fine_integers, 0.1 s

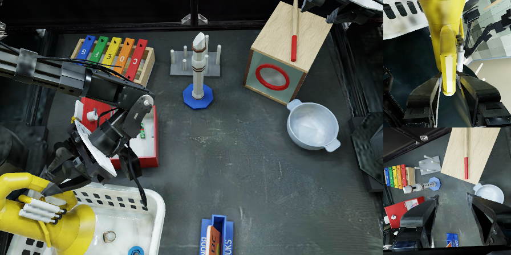R 148 -211 331, 43 24 -87, -19 -92 -35, 45. L -123 267 221, -64 73 -25, -75 -51 42, 21. Camera -296 21 770, 45 -1 -89, -2 -100 -1
14777,-21113,33149,-27449,3743,-5826,4507,-12269,26701,22116,-18349,14000,17529,2113

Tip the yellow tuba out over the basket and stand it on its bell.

14774,-21117,33138,-27436,3732,-5827,4530,-12289,26707,22698,-18331,14059,17327,0
